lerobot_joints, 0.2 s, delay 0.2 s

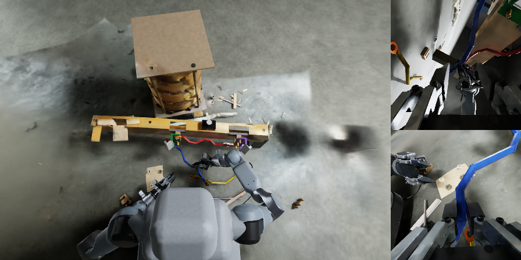R joints -53 56 -6 78 19 -13 -64, 326 -23 170, -7 87 -48, 91 -15 -40, 13. L joints 87 -51 7 -79 -122 24 43, 266 102 164, 70 -70 -11, 40 26 88, 39. Camera 57 -22 1546, 36 -2 -93, -2 -100 1
{"right_j1.pos": -53.3, "right_j2.pos": 56.0, "right_j3.pos": -5.6, "right_j4.pos": 78.2, "right_j5.pos": 18.5, "right_j6.pos": -13.0, "right_j7.pos": -64.4, "right_grip.pos": 13, "left_j1.pos": 87.4, "left_j2.pos": -50.8, "left_j3.pos": 7.2, "left_j4.pos": -78.8, "left_j5.pos": -121.9, "left_j6.pos": 24.2, "left_j7.pos": 43.2, "left_grip.pos": 38}

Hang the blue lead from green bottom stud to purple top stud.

{"right_j1.pos": -57.0, "right_j2.pos": 57.3, "right_j3.pos": -1.9, "right_j4.pos": 68.3, "right_j5.pos": 29.0, "right_j6.pos": -13.2, "right_j7.pos": -71.5, "right_grip.pos": 0, "left_j1.pos": 80.3, "left_j2.pos": -57.5, "left_j3.pos": 8.2, "left_j4.pos": -77.1, "left_j5.pos": -123.0, "left_j6.pos": 22.4, "left_j7.pos": 35.5, "left_grip.pos": 40}
